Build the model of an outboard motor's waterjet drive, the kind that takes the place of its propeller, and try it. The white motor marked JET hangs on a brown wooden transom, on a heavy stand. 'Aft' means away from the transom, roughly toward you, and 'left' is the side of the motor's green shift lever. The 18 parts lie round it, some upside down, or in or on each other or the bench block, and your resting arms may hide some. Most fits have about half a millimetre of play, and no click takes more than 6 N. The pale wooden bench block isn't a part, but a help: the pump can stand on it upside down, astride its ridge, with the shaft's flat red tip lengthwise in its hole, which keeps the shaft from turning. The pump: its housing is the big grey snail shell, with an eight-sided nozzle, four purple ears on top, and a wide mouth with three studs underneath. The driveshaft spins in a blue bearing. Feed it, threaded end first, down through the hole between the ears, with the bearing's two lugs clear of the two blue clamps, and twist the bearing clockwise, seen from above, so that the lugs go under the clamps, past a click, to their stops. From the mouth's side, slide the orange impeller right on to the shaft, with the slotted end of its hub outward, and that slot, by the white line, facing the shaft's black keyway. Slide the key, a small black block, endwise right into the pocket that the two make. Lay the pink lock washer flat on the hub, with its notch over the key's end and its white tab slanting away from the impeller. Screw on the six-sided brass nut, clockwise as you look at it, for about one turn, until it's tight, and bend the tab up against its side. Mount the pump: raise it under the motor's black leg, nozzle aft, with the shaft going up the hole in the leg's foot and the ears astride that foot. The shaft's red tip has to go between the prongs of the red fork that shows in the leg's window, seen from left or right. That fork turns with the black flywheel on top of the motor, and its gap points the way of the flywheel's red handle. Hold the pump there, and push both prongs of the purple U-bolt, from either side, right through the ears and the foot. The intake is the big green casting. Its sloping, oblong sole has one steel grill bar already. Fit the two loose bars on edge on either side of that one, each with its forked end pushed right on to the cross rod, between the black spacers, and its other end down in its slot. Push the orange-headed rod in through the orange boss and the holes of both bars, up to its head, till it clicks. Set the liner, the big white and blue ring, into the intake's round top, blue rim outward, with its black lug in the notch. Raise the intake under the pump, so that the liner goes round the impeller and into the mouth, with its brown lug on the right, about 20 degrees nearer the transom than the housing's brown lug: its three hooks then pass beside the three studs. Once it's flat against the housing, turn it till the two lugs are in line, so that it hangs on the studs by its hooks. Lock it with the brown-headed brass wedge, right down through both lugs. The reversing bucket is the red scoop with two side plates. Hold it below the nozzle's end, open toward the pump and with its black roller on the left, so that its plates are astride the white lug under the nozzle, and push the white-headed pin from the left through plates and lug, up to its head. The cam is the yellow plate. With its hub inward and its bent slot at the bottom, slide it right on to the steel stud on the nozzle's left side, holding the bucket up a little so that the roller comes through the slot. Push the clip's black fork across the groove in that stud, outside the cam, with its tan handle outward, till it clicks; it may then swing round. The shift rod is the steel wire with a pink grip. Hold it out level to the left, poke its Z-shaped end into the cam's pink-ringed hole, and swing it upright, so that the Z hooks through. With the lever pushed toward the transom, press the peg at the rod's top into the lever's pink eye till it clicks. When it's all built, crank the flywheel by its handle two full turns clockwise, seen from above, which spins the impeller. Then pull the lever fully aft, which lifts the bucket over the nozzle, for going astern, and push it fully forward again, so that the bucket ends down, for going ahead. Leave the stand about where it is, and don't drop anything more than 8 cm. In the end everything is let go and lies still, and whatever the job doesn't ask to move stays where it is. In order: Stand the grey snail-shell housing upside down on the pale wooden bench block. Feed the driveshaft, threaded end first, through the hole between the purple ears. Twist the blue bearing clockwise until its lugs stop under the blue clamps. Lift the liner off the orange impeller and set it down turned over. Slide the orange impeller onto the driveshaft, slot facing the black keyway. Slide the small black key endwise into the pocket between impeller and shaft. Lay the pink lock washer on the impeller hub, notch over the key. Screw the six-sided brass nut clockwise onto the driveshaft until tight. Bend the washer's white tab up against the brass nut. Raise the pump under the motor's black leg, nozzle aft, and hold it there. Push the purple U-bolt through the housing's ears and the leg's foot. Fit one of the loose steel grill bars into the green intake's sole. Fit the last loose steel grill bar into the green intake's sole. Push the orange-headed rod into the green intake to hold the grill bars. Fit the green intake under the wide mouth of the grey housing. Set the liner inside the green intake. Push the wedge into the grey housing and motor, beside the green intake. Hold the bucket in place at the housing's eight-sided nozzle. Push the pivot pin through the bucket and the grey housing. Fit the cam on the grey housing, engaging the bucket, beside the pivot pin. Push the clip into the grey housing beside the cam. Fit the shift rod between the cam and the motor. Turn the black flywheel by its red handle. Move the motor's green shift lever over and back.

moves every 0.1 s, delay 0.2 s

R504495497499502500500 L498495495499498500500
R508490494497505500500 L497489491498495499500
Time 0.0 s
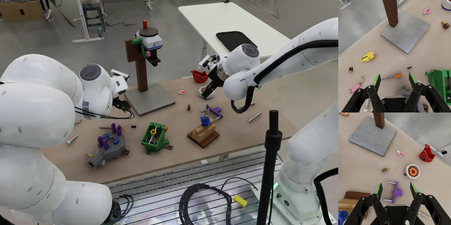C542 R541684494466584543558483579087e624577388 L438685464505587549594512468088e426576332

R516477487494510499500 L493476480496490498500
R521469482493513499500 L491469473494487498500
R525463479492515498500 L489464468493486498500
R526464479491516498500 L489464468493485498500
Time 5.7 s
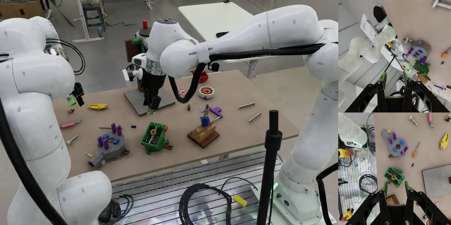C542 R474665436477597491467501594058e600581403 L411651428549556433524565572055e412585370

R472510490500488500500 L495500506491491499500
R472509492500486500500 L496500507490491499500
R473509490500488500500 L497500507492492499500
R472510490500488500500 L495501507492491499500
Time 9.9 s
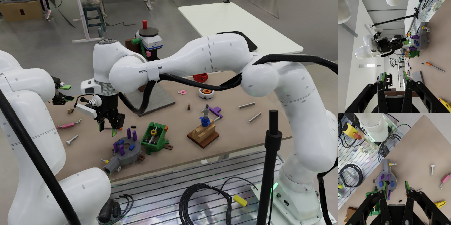C542 R438678417488597478412500548058e564607416 L398655452598500479500600500055e389605386

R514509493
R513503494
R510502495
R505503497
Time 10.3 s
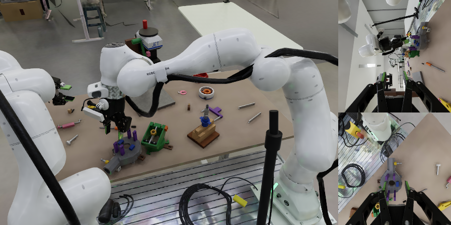C542 R444680414488597478412500548058e569601415 L398655452598500479500600500055e389605386

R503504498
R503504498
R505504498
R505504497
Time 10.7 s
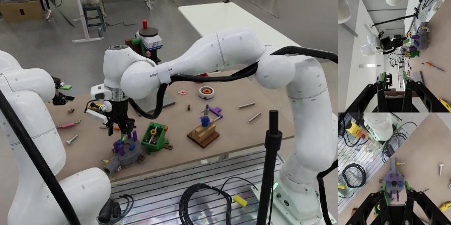C542 R446681413488597478412500548058e572599415 L398655452598500479500600500055e389605386

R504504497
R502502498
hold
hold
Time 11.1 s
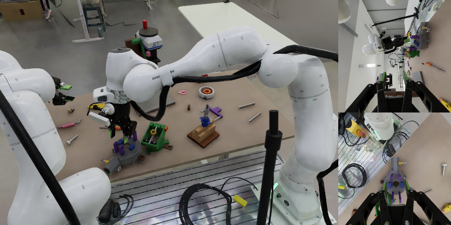C542 R448683412488597478412500548058e573597414 L398655452598500479500600500055e389605386

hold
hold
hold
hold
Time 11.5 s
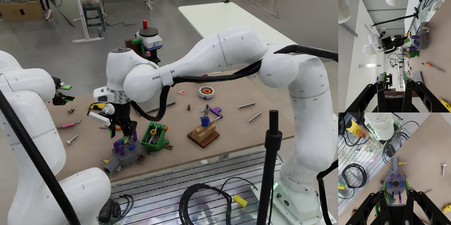C542 R448683412488597478412500548058e573597414 L398655452598500479500600500055e389605386

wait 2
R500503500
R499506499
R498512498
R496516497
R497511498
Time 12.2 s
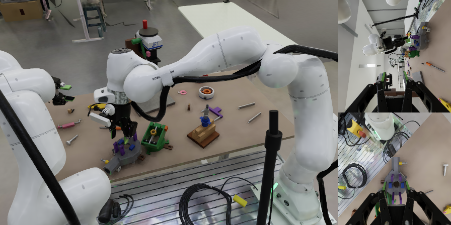C542 R448684412488597477412501548058e573598415 L398655452598500479500600500055e389605386

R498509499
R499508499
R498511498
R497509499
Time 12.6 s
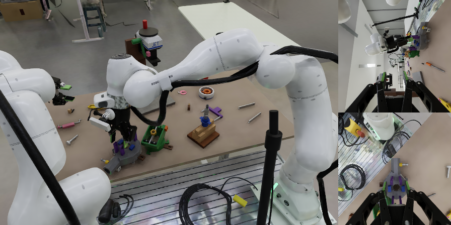C542 R448689411488597477412501547058e572599415 L398655452598500479500600500055e389605386

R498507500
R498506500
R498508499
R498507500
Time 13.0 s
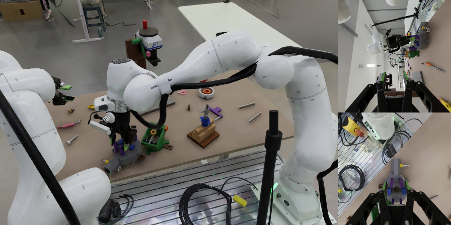C542 R447692410488597477412501547058e571600415 L398655452598500479500600500055e389605386

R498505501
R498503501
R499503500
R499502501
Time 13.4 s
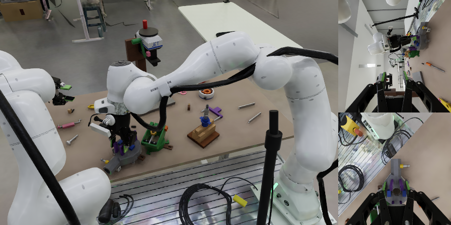C542 R447694410488597477412501547058e570600415 L398655452598500479500600500055e389605386

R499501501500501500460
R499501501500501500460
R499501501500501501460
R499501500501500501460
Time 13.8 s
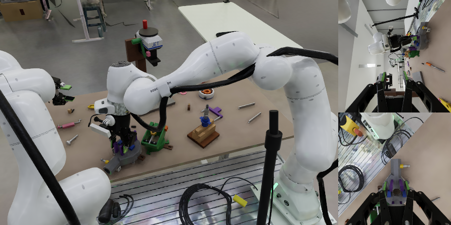C542 R447694410488597477412501548051e570600415 L398655452598500479500600500055e389605386

R499501500501500500461
R499501500501500500461
R499501501500500500461
hold
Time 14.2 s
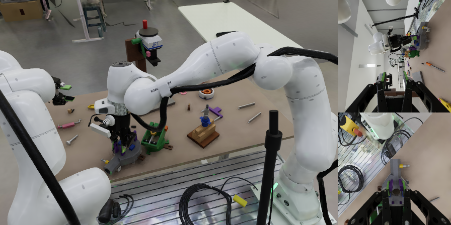C542 R447694410488597477412500548039e570600415 L398655452598500479500600500055e389605386

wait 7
R499498500
R499495500
R500487500
R500480500
R502472499
R502471497
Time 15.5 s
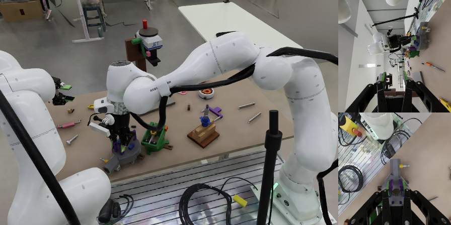C542 R446693410487597477412500548039e570600415 L398655452598500479500600500055e389605386

R502471497
R502472498
R508474501500498499490
R513476504500495499490
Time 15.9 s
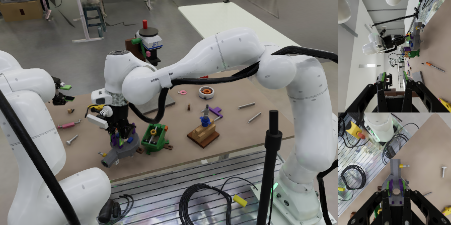C542 R446683410487597477412500548039e572598414 L398655452598500479500600500055e389605386

R523479510499490500490 L507502500
R529482515498486500490 L514503499
R533486516499485500490 L527506499
R529487513499485500490 L535507499
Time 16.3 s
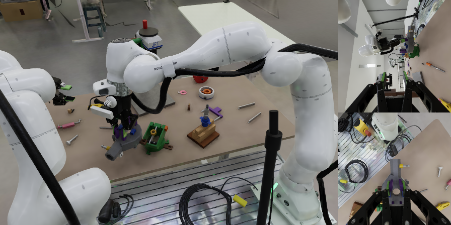C542 R452675414490597476407500537039e576595414 L399656452598499478501600500055e389605386

R521489506499489500490 L529506500
R521489508499491499490 L528506500
R523489510500489500490 L529506500
R525489510500489500490 L534506500
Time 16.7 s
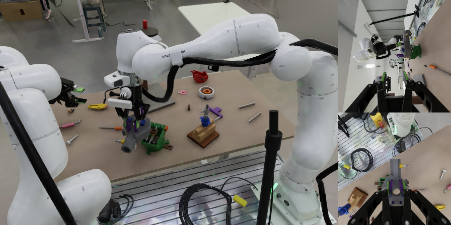C542 R461671420495597474402500519039e582591415 L411658452598500478500600500055e395600385

R524488510499489500490 L535506500
R524489509499488499490 L533506500
R523489510499489499490 L531507500
R524488510500489500490 L534507500
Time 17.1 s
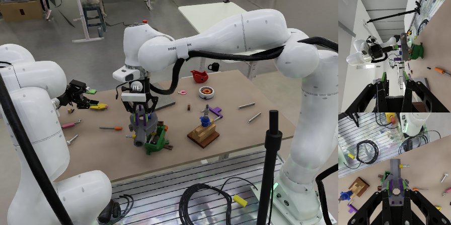C542 R470668426500597474400500501039e586589415 L424661452598500478500600500055e400597383

R525489509500488500490 L534506500
R524490509500490500490 L532506500
R522490510499490500490 L532507501
R522490509499489500490 L533507500
